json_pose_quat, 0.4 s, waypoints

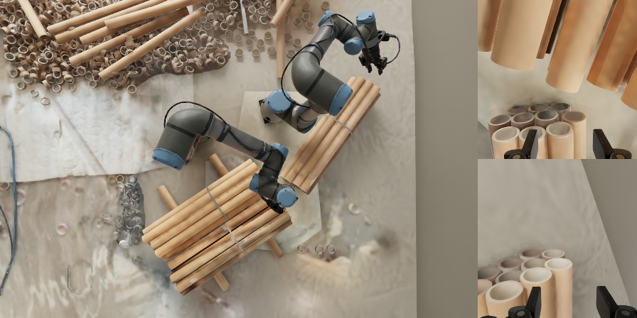R 31 -739 182, -64 -34 -69, -54 -44 72, 54. L -427 -134 200, -1 -11 -99, 79 62 -7, 54. Camera -248 62 1624, 2 -1 -100, -25 -97 1
{"right": {"position": [0.031, -0.739, 0.182], "rotation": [0.325, 0.817, -0.420, -0.223], "gripper": 0.054}, "left": {"position": [-0.427, -0.134, 0.200], "rotation": [0.020, 0.436, 0.898, -0.049], "gripper": 0.054}}

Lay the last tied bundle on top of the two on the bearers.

{"left": {"position": [-0.413, -0.166, 0.159], "rotation": [0.023, 0.427, 0.903, -0.047]}}
